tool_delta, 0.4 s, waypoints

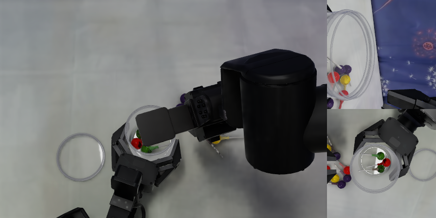R 54 714 194, -19 97 13, -30 -18 94, 14. L -20 811 201, 32 18 93, 94 0 -33, 99. Camera 862, 0 96 29, 100 0 0

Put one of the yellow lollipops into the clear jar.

R367446557513518532501 L500500500500500500481
